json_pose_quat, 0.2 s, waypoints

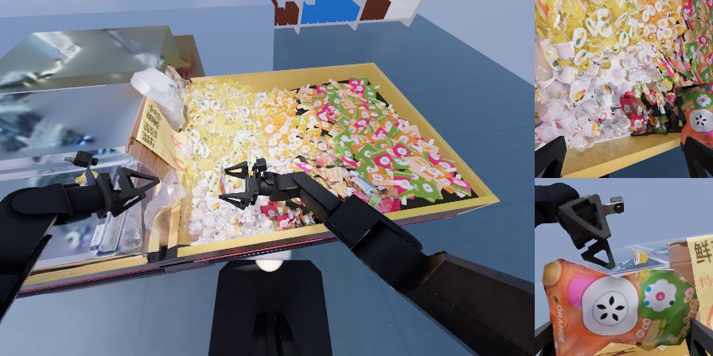R 444 144 321, -5 97 23, 99 9 -15, 87. L 405 324 364, 57 -49 -66, 14 -73 66, 86. Base. Camera 216 25 747, 50 0 -87, 1 -100 1
{"right": {"position": [0.444, 0.144, 0.321], "rotation": [0.609, -0.459, -0.415, -0.496], "gripper": 0.087}, "left": {"position": [0.405, 0.324, 0.364], "rotation": [0.323, 0.895, 0.169, 0.257], "gripper": 0.086}, "base": [0.000, 0.000, 0.000]}

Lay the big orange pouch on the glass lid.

{"right": {"position": [0.443, 0.144, 0.321], "rotation": [0.609, -0.459, -0.416, -0.495], "gripper": 0.082}, "left": {"position": [0.405, 0.266, 0.354], "rotation": [0.503, 0.804, 0.233, 0.218], "gripper": 0.088}, "base": [0.000, 0.000, -0.001]}
